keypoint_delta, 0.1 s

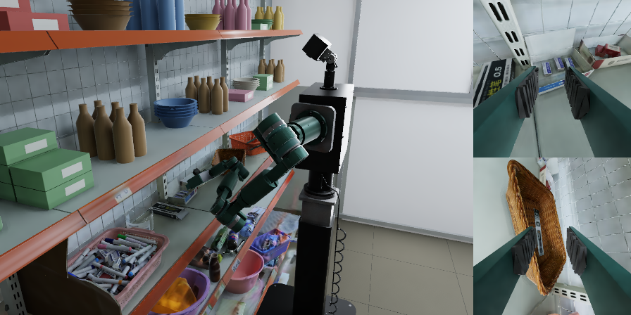R 80 644 1965, -88 37 -29, -45 -86 24, 36. L -211 683 1492, -64 59 50, 61 -1 79, 30. Camera 779, 0 34 94, 100 0 0

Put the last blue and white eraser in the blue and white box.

R500500500498496501502504499 L502500499498500497503500505
